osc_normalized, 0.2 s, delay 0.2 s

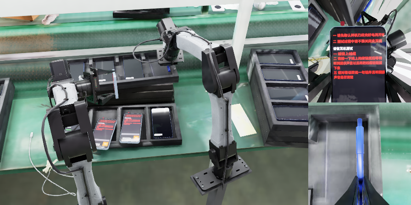R 471 -259 182, 51 -15 -85, -30 -95 -1, 9. L 355 24 267, 9 -97 -22, 48 -15 87, 77. Camera -477 270 991, 65 -32 -69, -44 -90 0

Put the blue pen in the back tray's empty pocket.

[0.000, 0.004, 0.009, -0.005, 0.000, -0.001, 0.88, 0.000, 0.000, 0.000, 0.000, 0.000, 0.000, -0.03]
